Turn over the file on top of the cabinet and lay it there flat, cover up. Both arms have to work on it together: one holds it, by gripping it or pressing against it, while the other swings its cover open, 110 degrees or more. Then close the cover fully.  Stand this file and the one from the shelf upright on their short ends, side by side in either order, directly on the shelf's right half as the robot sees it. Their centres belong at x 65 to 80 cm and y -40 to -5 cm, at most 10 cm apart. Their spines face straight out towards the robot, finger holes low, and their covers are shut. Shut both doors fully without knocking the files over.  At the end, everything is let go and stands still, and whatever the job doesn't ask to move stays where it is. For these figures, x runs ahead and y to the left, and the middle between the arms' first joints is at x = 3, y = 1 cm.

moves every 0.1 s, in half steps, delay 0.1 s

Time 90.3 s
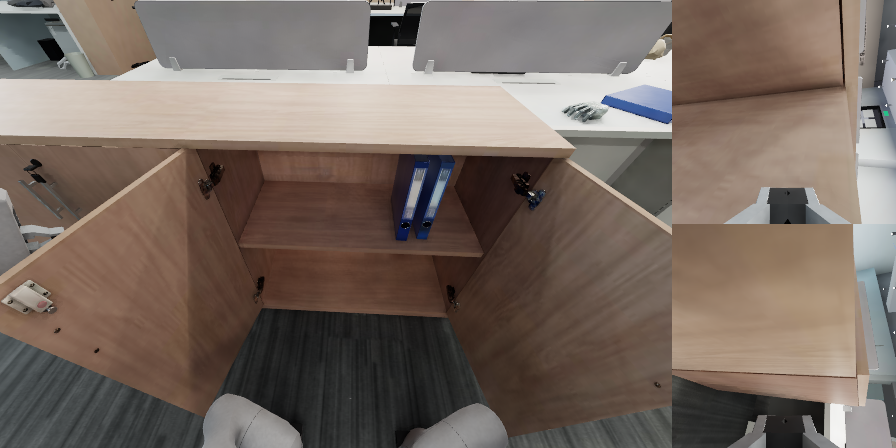C545 R658585310452541578485409539000e613645219 L379585328569537563532407520000e418634236

R483494492
R487496494
R493500495
hold
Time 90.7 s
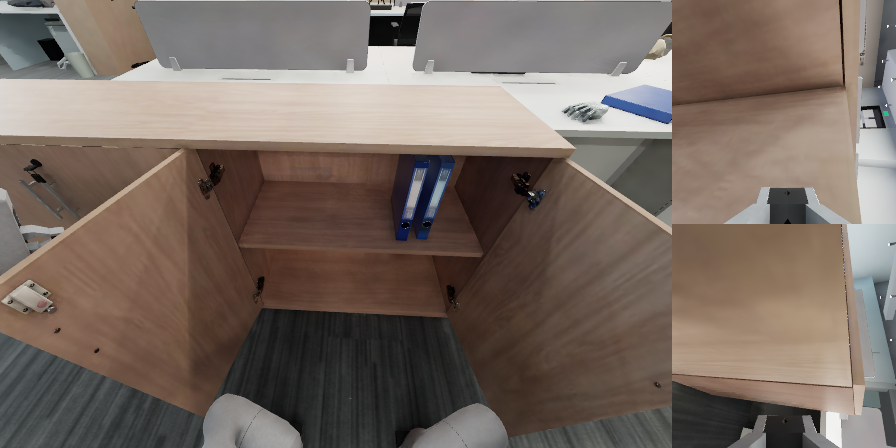C545 R656584310450540577484409537000e613645218 L379585328569537563532407520000e418634236

hold
hold
hold
hold
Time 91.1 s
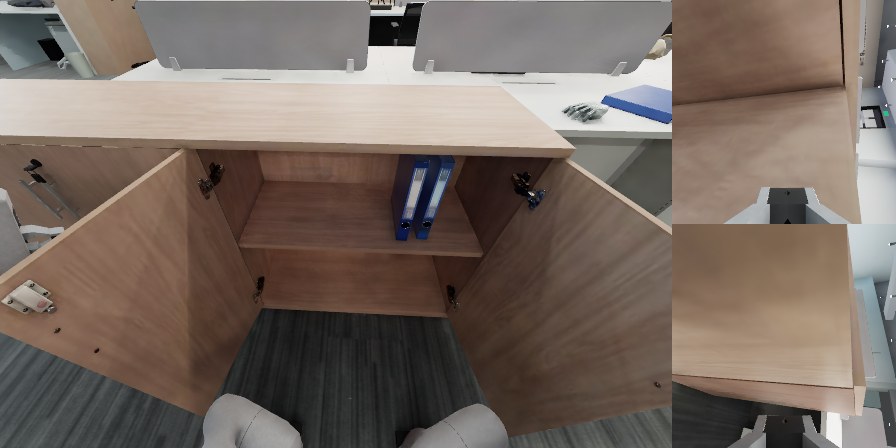C545 R655585309451540577484409538000e612645218 L379585328569537563532407520000e418634236

hold
R490496503e480486503
R473494508500500498500e439460508
R468498516e402436519
R479506525496508497500e393428530
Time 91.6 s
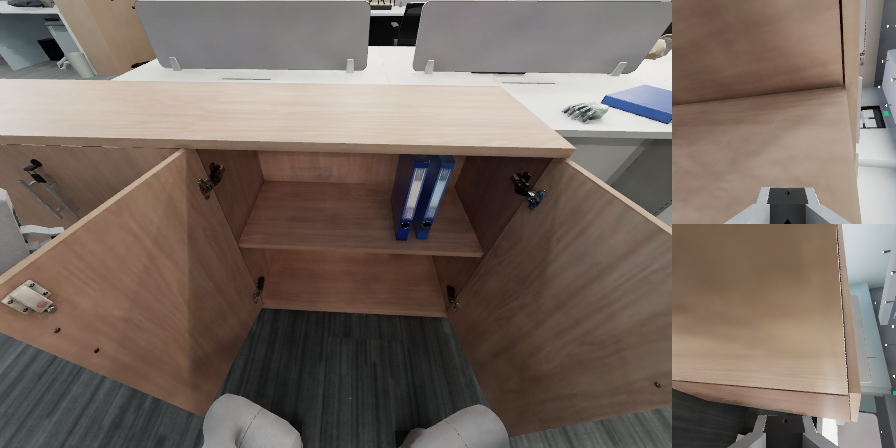C545 R652583308447537576485407534000e609644217 L379585328569537563532407520000e418634236

R498512531491512495500e416438535
R512512529489512495500
R515508522492506497500
R514502512
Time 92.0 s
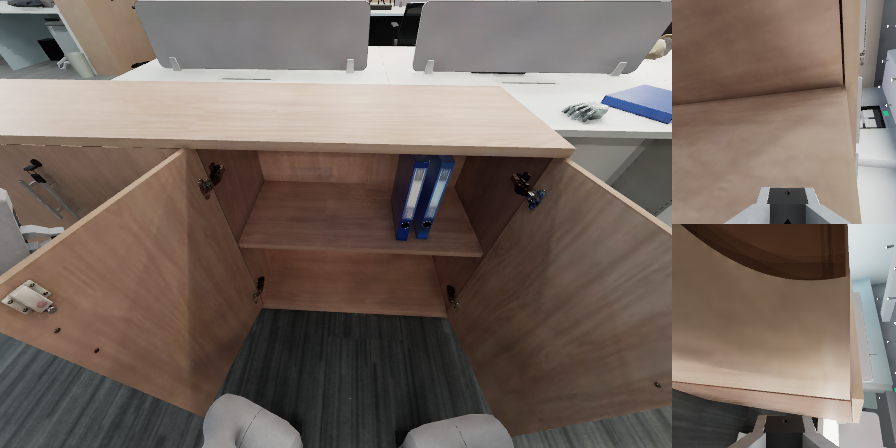C545 R649584310450539577484408536000e598638218 L379585328569537563532407520000e418634236

R513500506
R513498504
R511496507
R507494507
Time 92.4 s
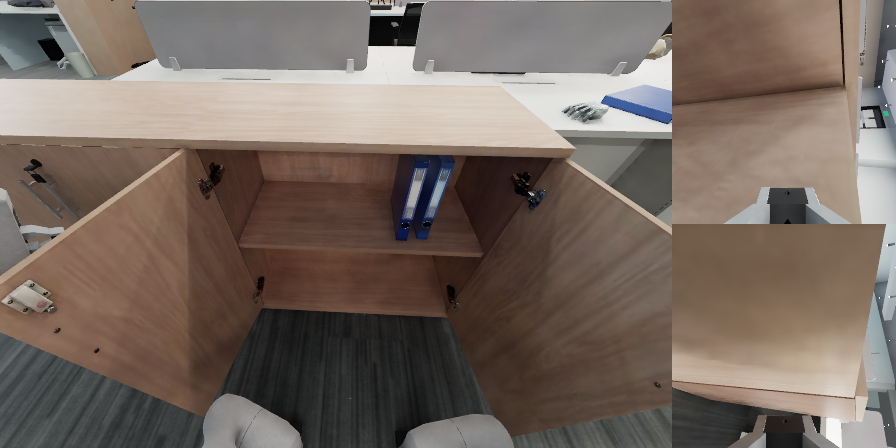C545 R650586311450539577485408537000e597637219 L379585328569537563532407520000e418634236

R503492508
R501494506
R501496504
hold
